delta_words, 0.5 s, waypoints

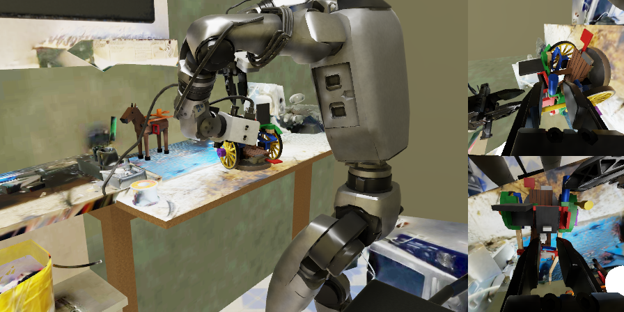R 11 139 936, 13 99 -9, -83 5 -55, 20. L 22 195 857, 56 25 79, -19 97 -17, 26. Camera 302, 0 29 96, 100 0 0

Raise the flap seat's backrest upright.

R left 1 tipaway 0 open 1 L right 1 up 2 away 1 tipaway 1 close 20
